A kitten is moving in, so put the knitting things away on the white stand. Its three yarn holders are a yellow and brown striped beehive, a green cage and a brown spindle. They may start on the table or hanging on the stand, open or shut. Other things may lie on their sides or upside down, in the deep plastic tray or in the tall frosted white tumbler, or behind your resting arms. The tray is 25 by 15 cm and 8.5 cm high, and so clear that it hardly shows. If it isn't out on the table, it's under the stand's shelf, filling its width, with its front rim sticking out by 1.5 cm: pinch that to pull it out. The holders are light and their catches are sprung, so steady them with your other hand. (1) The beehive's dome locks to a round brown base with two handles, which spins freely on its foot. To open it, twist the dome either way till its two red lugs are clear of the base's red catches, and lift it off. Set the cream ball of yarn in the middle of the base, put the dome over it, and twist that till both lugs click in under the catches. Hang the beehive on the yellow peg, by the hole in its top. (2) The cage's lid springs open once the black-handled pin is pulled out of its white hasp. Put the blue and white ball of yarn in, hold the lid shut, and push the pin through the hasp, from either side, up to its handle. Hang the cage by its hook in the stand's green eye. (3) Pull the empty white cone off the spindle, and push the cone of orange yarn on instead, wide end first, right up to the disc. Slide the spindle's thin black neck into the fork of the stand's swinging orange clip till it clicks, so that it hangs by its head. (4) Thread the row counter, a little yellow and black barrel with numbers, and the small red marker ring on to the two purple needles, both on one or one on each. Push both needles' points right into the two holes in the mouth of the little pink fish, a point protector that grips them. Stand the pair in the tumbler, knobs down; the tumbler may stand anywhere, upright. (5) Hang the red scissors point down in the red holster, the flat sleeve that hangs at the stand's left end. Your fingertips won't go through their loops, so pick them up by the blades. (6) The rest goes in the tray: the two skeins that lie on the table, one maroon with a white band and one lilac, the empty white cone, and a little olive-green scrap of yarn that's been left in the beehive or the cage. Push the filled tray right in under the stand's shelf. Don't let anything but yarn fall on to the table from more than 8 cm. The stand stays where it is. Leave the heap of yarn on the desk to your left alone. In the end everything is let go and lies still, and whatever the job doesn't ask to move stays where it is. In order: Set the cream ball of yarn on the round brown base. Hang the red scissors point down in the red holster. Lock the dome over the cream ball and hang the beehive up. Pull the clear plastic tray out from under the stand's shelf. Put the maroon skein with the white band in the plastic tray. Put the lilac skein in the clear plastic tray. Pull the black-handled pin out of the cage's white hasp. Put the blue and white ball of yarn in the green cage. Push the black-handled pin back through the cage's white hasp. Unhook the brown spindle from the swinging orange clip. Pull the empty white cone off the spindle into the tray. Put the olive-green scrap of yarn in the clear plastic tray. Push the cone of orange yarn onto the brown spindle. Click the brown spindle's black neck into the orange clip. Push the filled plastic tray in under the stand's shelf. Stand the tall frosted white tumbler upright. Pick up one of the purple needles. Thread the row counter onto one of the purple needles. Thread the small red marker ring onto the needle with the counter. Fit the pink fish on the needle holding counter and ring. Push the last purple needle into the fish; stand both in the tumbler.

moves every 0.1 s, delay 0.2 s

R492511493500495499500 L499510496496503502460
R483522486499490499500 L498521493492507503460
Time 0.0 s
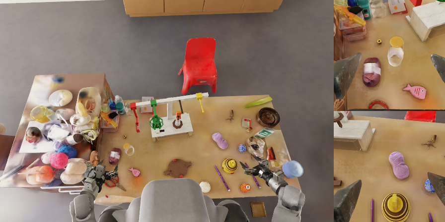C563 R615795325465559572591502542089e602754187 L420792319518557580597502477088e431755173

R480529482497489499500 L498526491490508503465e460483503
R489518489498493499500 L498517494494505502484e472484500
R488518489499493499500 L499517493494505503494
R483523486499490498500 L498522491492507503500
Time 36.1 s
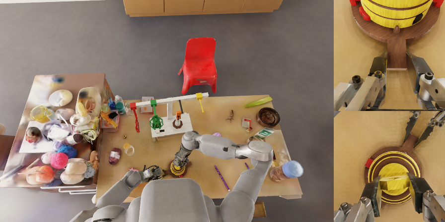C563 R518841320480594474418499558036e612735309 L501866315567570525535499406024e399774232

hold
R500500500500508499490
R500500500500515499490
R500500500500516501490
R500500500500516501490
R500500500500517500490
R500500500500517500490
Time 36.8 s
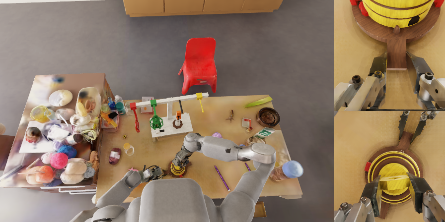C563 R517841321475595479434500575036e615736306 L501866316567570525535500406024e400774232

R501500500500517500490e512509483
R501500500500517500490e512510482
R500500500500517501490
R500500500500517501490
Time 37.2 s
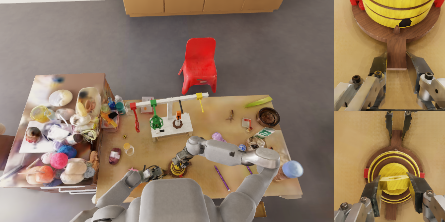C563 R517841321471595485454500589036e619738300 L501866316567570525535499406024e400774232

R501500499500510500490
R501500498
hold
hold
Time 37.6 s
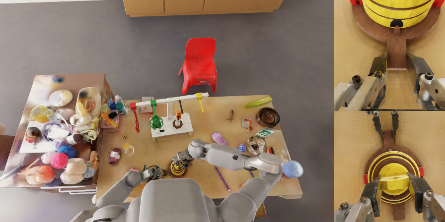C563 R517841321469594490468499595036e621740296 L501866316567570525535499406024e400774232

hold
L500501499500500500540
L500500499500500500540
L500500500500500500540
L499500501500500500540
L499500501500500500527
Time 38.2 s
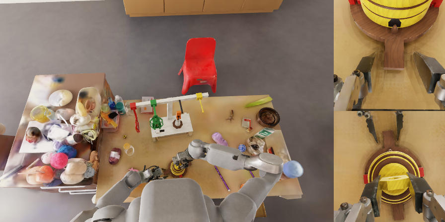C563 R517841321469594490468499595036e621740296 L501866315567570525535499406060e400774232

L499500502500500500516
L499500502500500500505
L499500502
L499499502
